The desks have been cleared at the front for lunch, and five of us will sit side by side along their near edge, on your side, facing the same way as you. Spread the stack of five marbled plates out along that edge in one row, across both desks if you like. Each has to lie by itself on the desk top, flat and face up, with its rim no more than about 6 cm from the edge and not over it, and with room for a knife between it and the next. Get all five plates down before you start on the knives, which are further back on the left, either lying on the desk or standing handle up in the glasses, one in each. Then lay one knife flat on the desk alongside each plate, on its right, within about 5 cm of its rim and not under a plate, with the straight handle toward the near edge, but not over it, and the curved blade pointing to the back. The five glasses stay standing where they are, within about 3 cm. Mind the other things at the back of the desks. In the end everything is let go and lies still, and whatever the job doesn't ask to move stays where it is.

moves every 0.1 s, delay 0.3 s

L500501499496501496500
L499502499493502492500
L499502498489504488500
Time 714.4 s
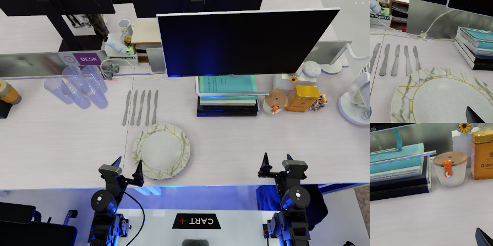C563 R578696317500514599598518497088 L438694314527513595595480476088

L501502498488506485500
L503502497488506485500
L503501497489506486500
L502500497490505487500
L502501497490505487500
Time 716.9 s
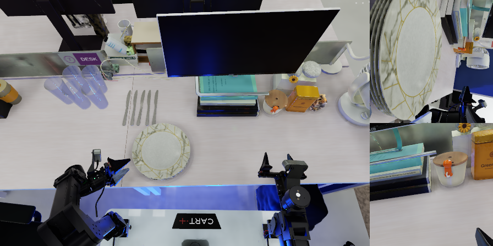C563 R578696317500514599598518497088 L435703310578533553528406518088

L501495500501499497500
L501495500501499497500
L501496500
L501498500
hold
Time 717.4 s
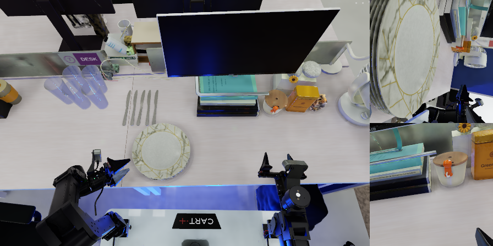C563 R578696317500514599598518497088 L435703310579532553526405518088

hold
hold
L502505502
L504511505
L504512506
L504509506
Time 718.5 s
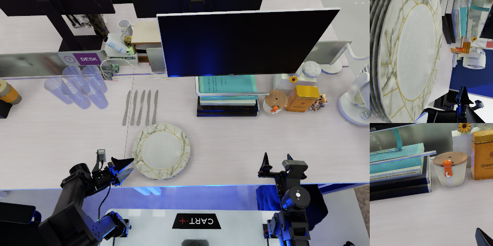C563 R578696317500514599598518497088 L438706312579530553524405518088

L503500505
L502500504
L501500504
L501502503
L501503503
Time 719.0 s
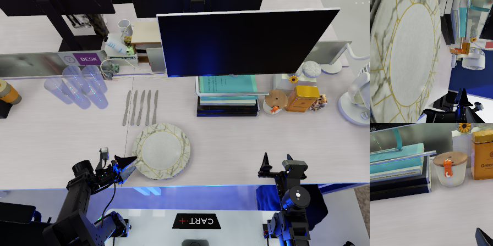C563 R578696317500514599598518497088 L440706314579530553523405519088

L501503503
L502502504
L502502505
L502502505
L502501505
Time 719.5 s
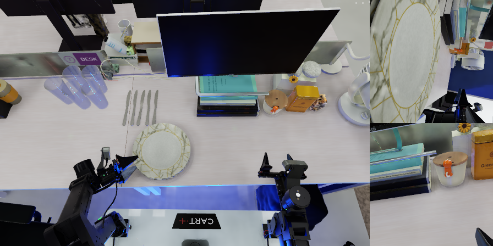C563 R578696317500514599598518497088 L442707314580529553523404519088

L502500505
L503499506
L504498506
L506497508
L508497510
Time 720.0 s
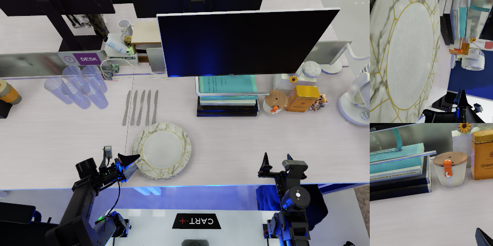C563 R578696317500514599598518497088 L443707315579530553523405519088

L504497508501500501460
L500497506501499501460
L499498504501499501460
L498498504502500501460
L498498504503500502460
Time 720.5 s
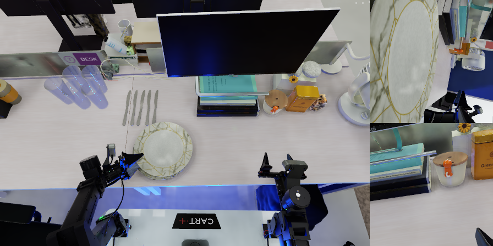C563 R578696317500514599598518497088 L447706317580530552523405520064

L499498503503500501474
L499498503502500501494
L500497502
L501496501
L501497500
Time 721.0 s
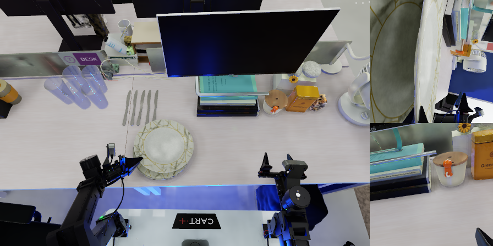C563 R578696317500514599598518497088 L446707318579531553524405521004

L499488499
L498478498
L497473496
L498475494
L500485494
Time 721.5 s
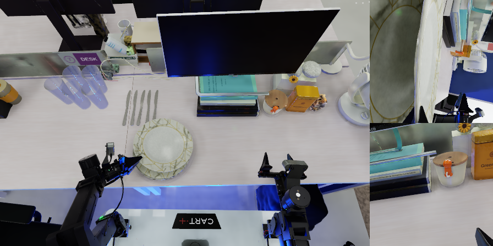C563 R578696317500514599598518497088 L445704318578532554525405519004

L502494495
L502498497
L501498498
L501498498
L502498499
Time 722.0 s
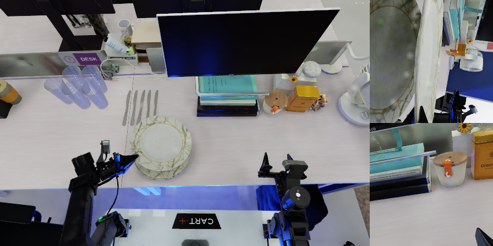C563 R578696317500514599598518497088 L444697317579532553525405519004

L502497499
L501498499
hold
hold
hold
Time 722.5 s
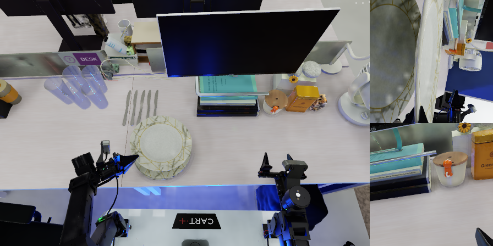C563 R578696317500514599598518497088 L444697317579531553524405519004

hold
R492491501502497495500 L485501497500494500497
R484482502504493490500 L471501493500489501497
R485479502505494490500 L472502492499489501497
R485477502506494489500 L473503491499490501497
R483477502507493487500 L469502490500488501497
R484478501507493488500 L472502491500489501497
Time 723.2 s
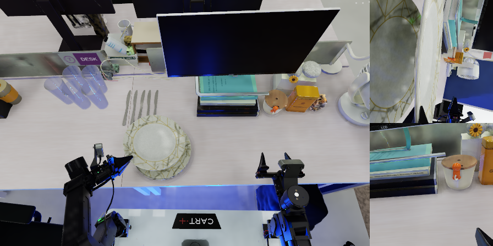C563 R574693317495513599599511503088 L437697316574531560522405522004

R484479501507494488500 L472502490499489500497
R482480502507493487500 L468502490499488500497
R484482502506494489500 L472502491499489500497
R483482502507493488500 L473502491499489500497
R480483502507492487500 L469503490498487499497
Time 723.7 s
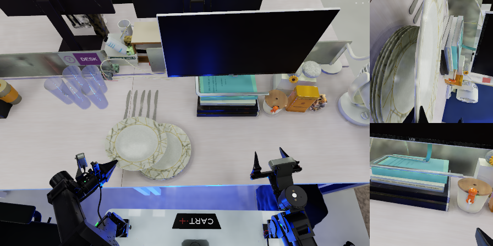C563 R566686318485507599598492516088 L422697312559533574519405526004

R482485501506493489500 L473504491498489499497
R482486501507493489500 L473505492497489500497
R480487501507493487500 L469505491497487499497
R482488501507494489500 L473505493497489499497
R481488501507493489500 L473506494496488499497
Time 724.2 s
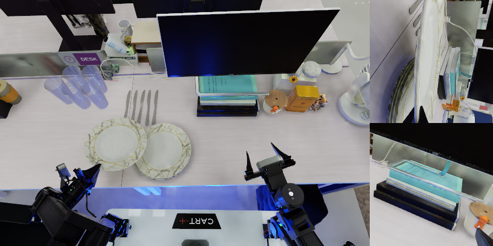C563 R557680319473503596592472527088 L407697309542532585514405529004

R478489501508492487500 L468506494496486498497
R482490500507493490500 L472506494496488499497
R482491500507493489500 L472505495497488499497
R477492500507491487500 L467506496496485498497
R479493499506492490500 L472506496497487498497
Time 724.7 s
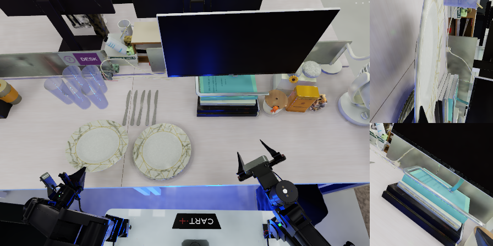C563 R547678319463502593581452534088 L392698306523533591508406532004

R478493498507492490500 L471507497497487498497
R475495499508491488500 L467507497497485498497
R480495499507492490500 L470506497496487499497
R479496498507492490500 L468507498496485499497
R474498498507491488500 L464507499497483498497
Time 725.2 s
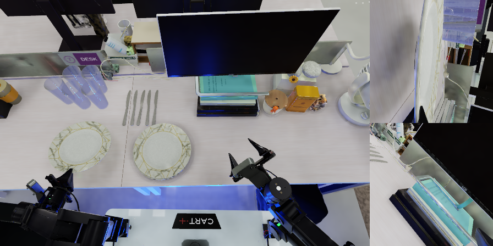C563 R538678319452503588566435538088 L378699305505534594501406534004

R479498498506492490500 L468506499497486500497
R479499497507492490500 L466505499497485500497
R475501497508491488500 L462506500497483499497
R479500497506492491500 L466506500496485500497
R479501496506492491500 L464505500497484501497
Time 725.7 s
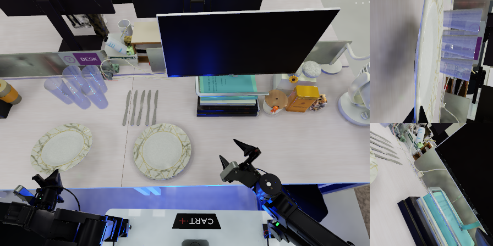C563 R528680318443507582547421540088 L364700305487536592492407535004

R474504496507490489500 L459503501497482501497
R478504496506492490500 L461501500497483503497
R478505495507492490500 L459500500497482503497
R475508495508491489500 L456501501497481502497
R479507496506492490500 L460500499497483503497
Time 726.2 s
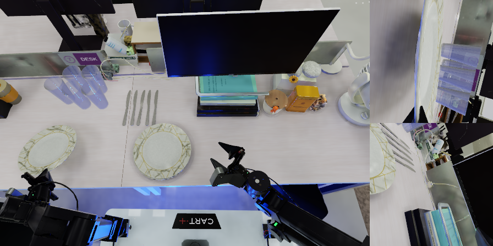C563 R517684317434514574525411539088 L351702306470539587481408535004

R478508495506492490500 L458498499497482504497
R474513493507491489500 L454498501497481504497
R479513494506492490500 L459498499497482504497
R479513495507493491500 L463505497498483504497
R475517494507491490500 L464512498498484504497
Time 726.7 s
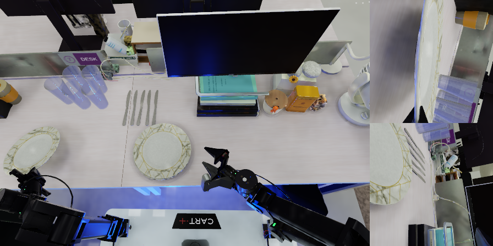C563 R507690314428521566503406533088 L336704309455542579473410533004

R479516494506493491500 L469511497498485504497
R479515494506493491500 L477508494499489505497
R476518494507492489500 L483509493499491506497
R484512496505494493500 L487507494498493505519
R494501499503498498500 L488503493498493505519
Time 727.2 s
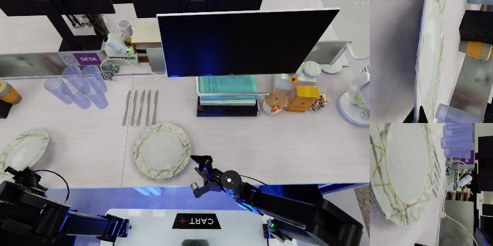C563 R497701311425530559482405525088 L326710311444545570467411530004

R497495500 L489502493498493504536
R498496500 L490504493497493502524
R498497500 L491506492497493502534
R498497500 L491506492497493501524
R499497500 L491506492497493502533
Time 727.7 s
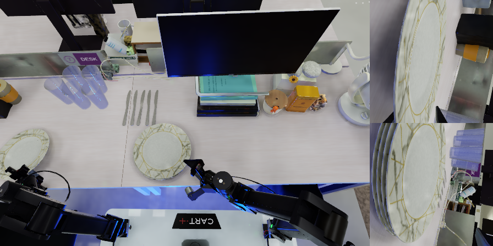C563 R492706310424534556472406520088 L324712311442541570470409529038

L491506492497493502522
L493504490497493502511
L495503487497493501500
L501503481497493501500
L506502476497493502500
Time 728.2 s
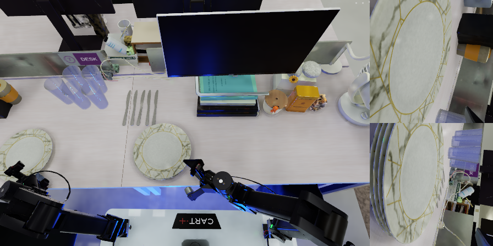C563 R492705310424533556473406519088 L323713312442541570470409529087

L505493478497493502500
L502486483497494502500
L499490487497494501500
L497496488496494499500
L496496489496493499500
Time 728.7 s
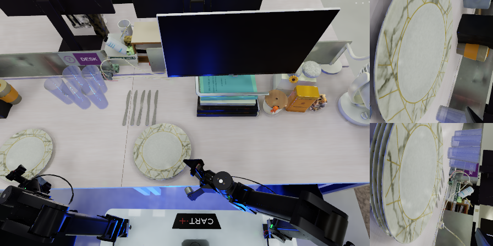C563 R492705310424533556473406519088 L327711307441540570471409528087

L494493490496493500500
L493494491496493501500
L493497491496493500500
L493497490496493500500
L493497490496493500500
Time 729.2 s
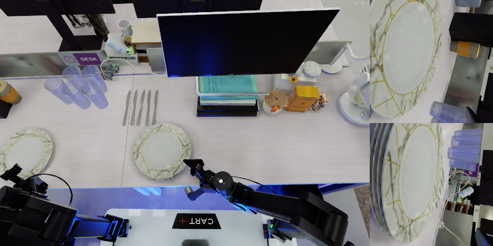C563 R492705310424533556473406519088 L328705306441540570471408528087

L493497490496493501500
L493499491496493501500
L493502491496493501500
L493504490496493500500
L492504490496493500500
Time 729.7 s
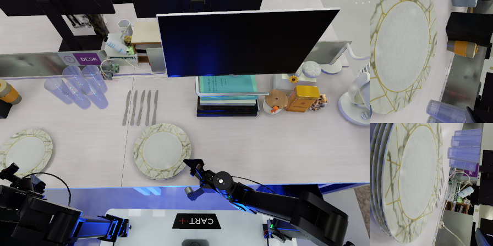C563 R492705310424533556473406519088 L328701306441540570471409528087

L492504490496493501500
L493504491496493501500
L494503492497494501500
L496503494498496500500
L498502497
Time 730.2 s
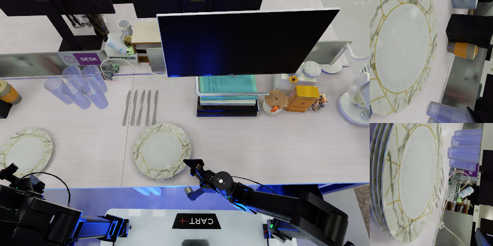C563 R492705310424533556473406519088 L328701306440541569470409528087

L499501498
hold
hold
hold
R499504505
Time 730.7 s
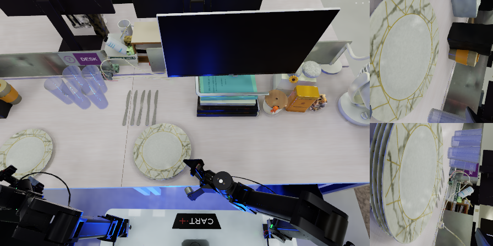C563 R492705310424533556473406519088 L327701304437542565469409529087

R499507509
R496507508
R493504505
R491501504
R491500505
R491499505
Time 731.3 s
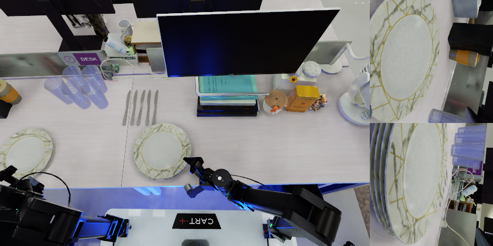C563 R491707312425534556472406520088 L327702304437543565469410529087

R492500504
R494500503
R495500502
R496499502
R497498501
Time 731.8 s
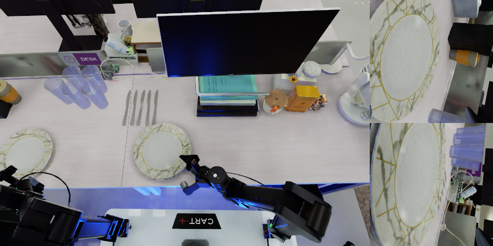C563 R488708315424533556473406520088 L327702304437543565469410529087

R498499500
R499500500
R498500500
R498500500
R498501500
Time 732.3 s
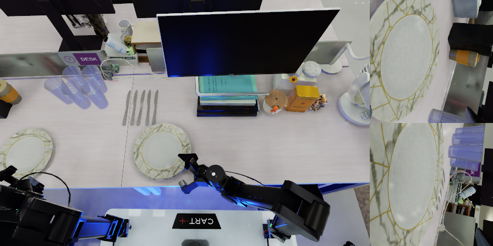C563 R487707316424533556473406519088 L327702304437543565469410529087

R497503500
R496502501
R496502501
R496502501
R496502502
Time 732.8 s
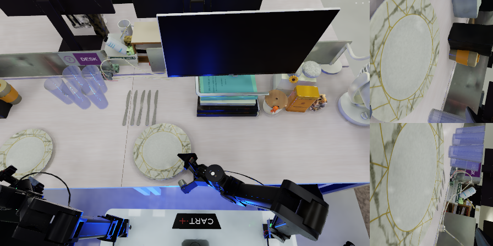C563 R486707316424533556473406519088 L327702304437543565469410529087

R496501502
R495500502
R494500502
R494499503
R492498505
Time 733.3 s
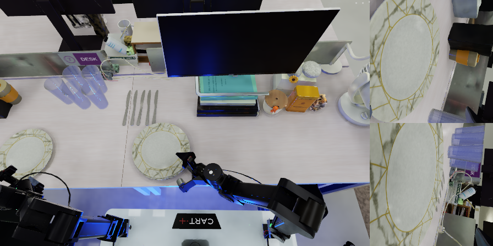C563 R484707317424533556473406519088 L327702304437543565469410529087

R489497506
R492497504500499501460
R496497501501499501460
R498497500501499501460
R498497501501499501460
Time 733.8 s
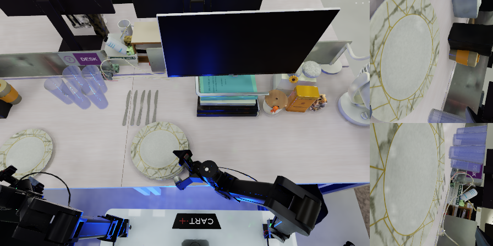C563 R481707320425534556472406520081 L327702304437543565469410529087

R498496500501499501460
R497496500501499501473
R498497500501499501493
R498495500
R497494500
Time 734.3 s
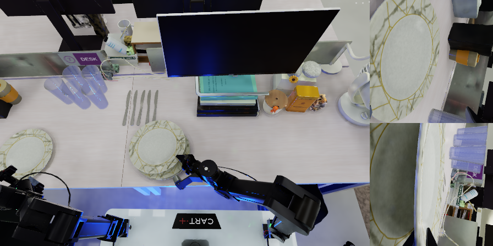C563 R481708320425535556472406521005 L327702304437543565469410529087

R498495501
R500485500
R502477499
R504472498
R504474497
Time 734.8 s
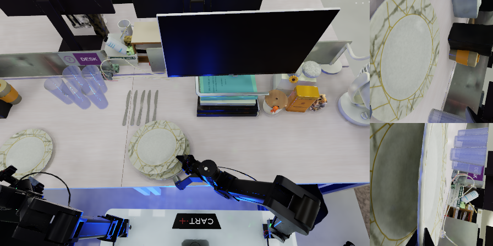C563 R481707319424535555471406520003 L327702304437543565469410529087

R503488497
R502498498
R502502499
hold
hold
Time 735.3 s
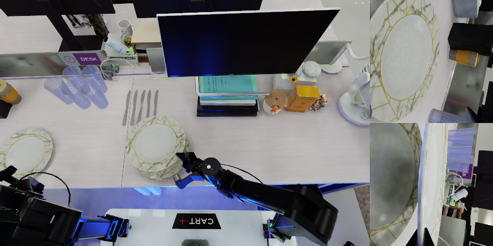C563 R482697319423533555473406519003 L327702304437543565469410529087

hold
hold
hold
hold
R515501497500506500497 L512503505501506500500
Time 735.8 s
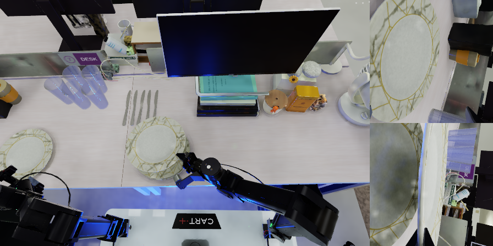C563 R482697319424534555472406519003 L327702304437543565469410529087

R530502493499512499497 L524506509501511500500
R530501494499513500497 L525505510501512501500
R532502496499515500497 L525503511501513502500
R536503495499516500497 L528504512502515502500
R534503495498515499497 L528504512502515502500
R535503496498516499497 L529503512502515502500
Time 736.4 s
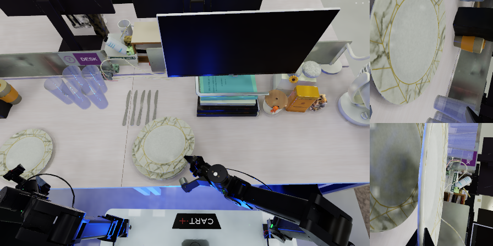C563 R491697316430534563474406522003 L334704306445543571471410532087

R538504495498517499497 L531503512502516502500
R536506496498516499497 L528503511501515501500
R537506496499517499497 L530504509501515501500
R539505495499518499497 L534505509501516500500
R536504497499516498497 L531504508502514500500
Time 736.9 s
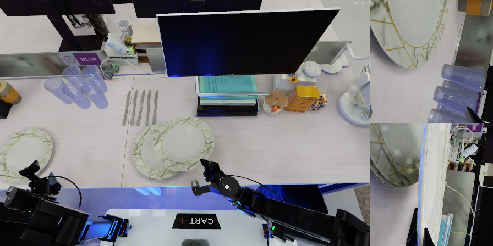C563 R507697312446535576480406528003 L347706310461541583479409535087

R538505498498517498497 L532503507502515500500
R541506496498519498497 L535503507502516500500
R537507497498517498497 L532503506501514500500
R539507499499518497497 L533503505501515500500
R542506498499519497497 L536503505502516500500
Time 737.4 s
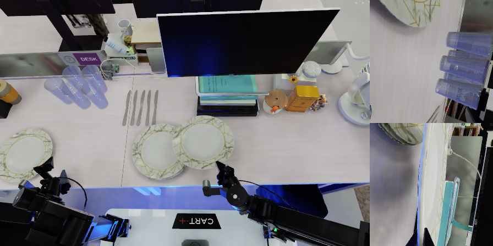C563 R522697310464536586487407533003 L360708314479539590487408537087

R538505499499517497497 L532503505502514499500
R540505500499518497497 L532502504502515499500
R544504500499519497497 L536501503502516500500
R540502501500518496497 L532500502502514499500
R541500501501519496497 L532500501502515499500
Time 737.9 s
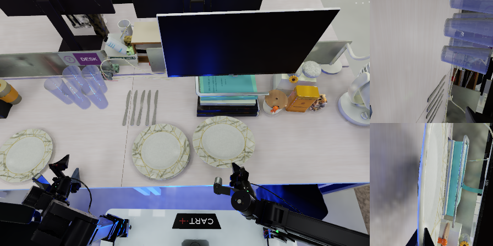C563 R537698309483538591495408538003 L374710316498538593494408538087

R543500502501520497497 L536500501503516499500
R539499502501518496497 L531498501503514499500
R541498502501518495497 L531498501503514499500
R544498503501519496497 L535498500502516499500
R539499502501517496497 L530496500503514499500
